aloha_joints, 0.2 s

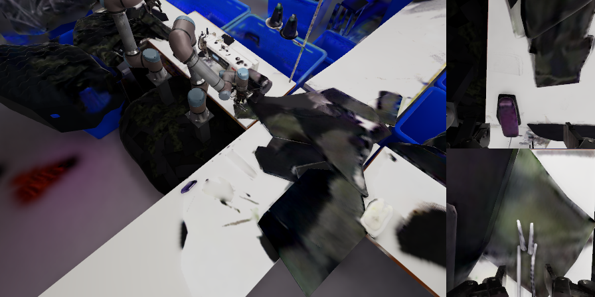R joints 41 -97 147 -141 -91 -142, 296 -414 35, 0 0 -100, -100 -6 0, 50. L joints 137 -81 94 -80 -117 133, 301 610 257, 10 -57 -82, 98 17 -1, 87. Camera -502 -1123 1360, 30 34 -89, 74 -67 -1
[2.387, -1.412, 1.633, -1.398, -2.044, 2.316, 1.00, 0.717, -1.690, 2.574, -2.461, -1.580, -2.471, 0.57]

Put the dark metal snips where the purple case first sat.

[2.387, -1.412, 1.633, -1.398, -2.044, 2.316, 1.00, 0.712, -1.636, 2.597, -2.537, -1.580, -2.473, 0.57]
